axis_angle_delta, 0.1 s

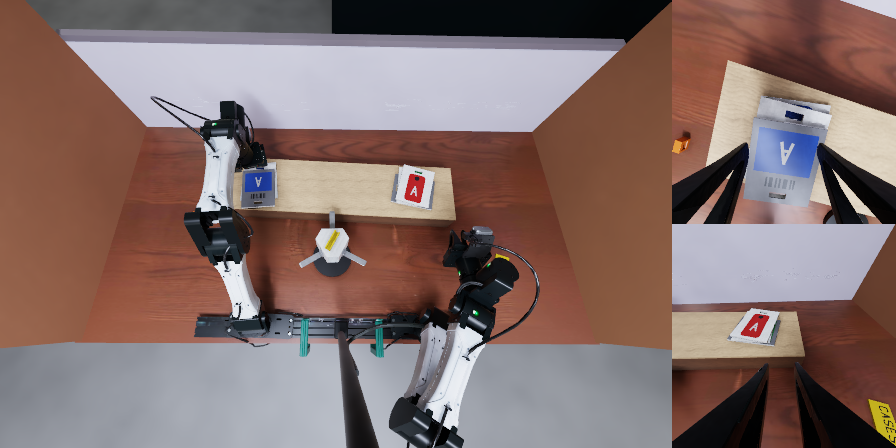R 247 -314 206, 93 -5 -37, -5 -100 1, 27. L 490 302 157, 26 6 -96, 26 -97 1, 70. Camera 23 32 896, 34 -1 -94, 1 -100 1

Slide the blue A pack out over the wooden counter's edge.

right rotation: 0.05 -0.40 0.91 0.1; gripper: 2.8
left position: 0.7 0.0 -1.0; rotation: -0.24 0.89 -0.38 0.5; gripper: 7.0
